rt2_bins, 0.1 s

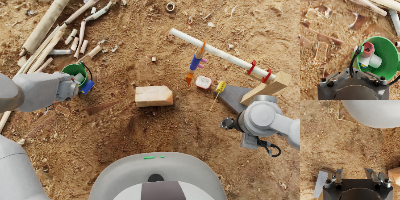R 290 -275 304, 7 -1 -100, 21 98 0, 54. L 501 382 98, 21 14 -97, 94 -29 16, 6. Camera 148 25 1255, 26 0 -97, -2 -100 0

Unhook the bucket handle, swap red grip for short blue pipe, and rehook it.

0 128 128 128 128 128 128 109 128 127 127 130 126 128 206
